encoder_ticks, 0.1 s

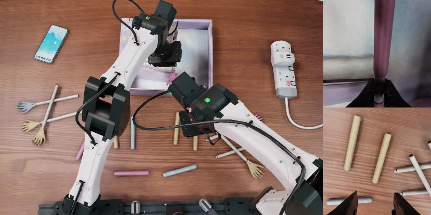R joints 41 91 71 -67 3 30, 230 -68 125, 7 0 -100, 17 -98 1, 33. L joints -25 146 132 -67 16 -20, 462 -8 51, 2 -33 -94, -9 -94 33, 8. Camera 40 30 906, 30 0 -95, -2 -100 -1
2510,3085,2861,1290,2081,2388,33,1764,3707,3545,1287,2234,1820,8

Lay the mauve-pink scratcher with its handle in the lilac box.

2468,3142,2854,1300,2047,2536,33,1764,3732,3555,1311,2232,1805,0
